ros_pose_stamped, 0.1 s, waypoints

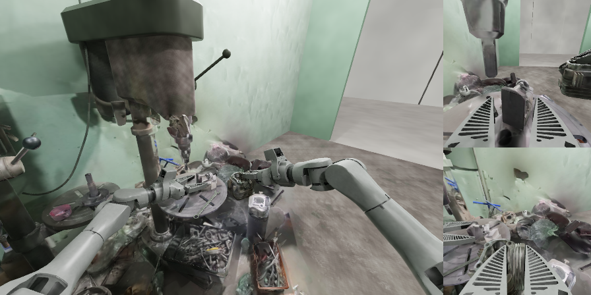R 700 -98 107, 73 47 -50, 51 -86 -6, 34. L 741 129 39, 72 -66 -24, -68 -74 0, 81. Base. Camera 29 25 546, 91 -1 -42, 0 -100 1
right_pose: {position: {x: 0.7000, y: -0.0983, z: 0.1065}, orientation: {x: -0.838, y: -0.215, z: -0.476, w: 0.160}}
right_gripper: {position: 0.0343}
left_pose: {position: {x: 0.7412, y: 0.1294, z: 0.0385}, orientation: {x: 0.734, y: -0.284, z: 0.575, w: 0.225}}
left_gripper: {position: 0.0807}
base: {forward: 0.0000, left: 0.0000, turn_left: 0.000}

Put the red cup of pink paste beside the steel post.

right_gripper: {position: 0.0000}
left_pose: {position: {x: 0.7427, y: 0.1288, z: 0.0381}, orientation: {x: 0.736, y: -0.279, z: 0.576, w: 0.220}}
left_gripper: {position: 0.0801}
